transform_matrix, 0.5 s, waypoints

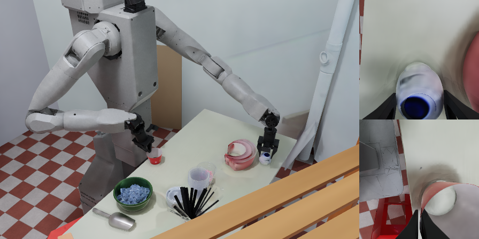R 202 -101 51, 20 24 -95, 98 -12 18, 4. L 720 214 36, 4 -13 -99, -97 -22 -1, 55. Camera 1080 -1144 1175, -45 69 -56, 84 55 0
right matrix: 0.075 0.976 0.203 0.202 0.964 -0.123 0.237 -0.101 0.257 0.178 -0.950 0.051; gripper: 0.004
left matrix: 0.221 -0.975 0.037 0.720 -0.965 -0.224 -0.134 0.214 0.139 -0.006 -0.990 0.036; gripper: 0.055

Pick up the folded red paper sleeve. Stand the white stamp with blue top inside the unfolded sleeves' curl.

right matrix: 0.072 0.976 0.204 0.204 0.961 -0.122 0.248 -0.102 0.267 0.178 -0.947 0.053; gripper: 0.002
left gripper: 0.040
